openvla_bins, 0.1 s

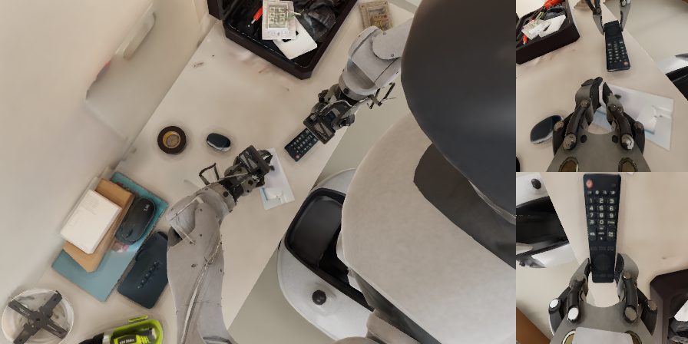R 165 -124 952, -27 41 87, -69 -72 12, 44. L 21 -36 935, 65 -59 48, 64 76 6, 0. Camera 954, 0 -17 -99

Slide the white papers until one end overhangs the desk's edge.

128 128 128 128 128 128 0 128 128 131 128 128 128 0
